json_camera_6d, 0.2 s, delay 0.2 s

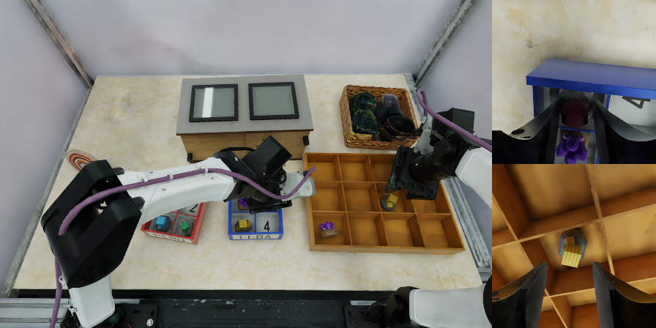R 380 63 692, 8 19 98, 95 29 -13, 45. L 52 96 728, 46 30 84, 9 92 -38, 34. Camera 709, -2 -50 -87
{"right": {"position": [0.380, 0.063, 0.692], "rotation": [0.305, -0.940, 0.152, 0.949, 0.286, -0.135], "gripper": 0.045}, "left": {"position": [0.052, 0.096, 0.728], "rotation": [0.885, -0.251, -0.392, 0.091, 0.919, -0.383], "gripper": 0.034}}

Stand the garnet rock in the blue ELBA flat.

{"right": {"position": [0.379, 0.089, 0.729], "rotation": [0.305, -0.940, 0.151, 0.949, 0.288, -0.125], "gripper": 0.044}, "left": {"position": [0.054, 0.094, 0.731], "rotation": [0.886, -0.252, -0.390, 0.097, 0.922, -0.375], "gripper": 0.049}}
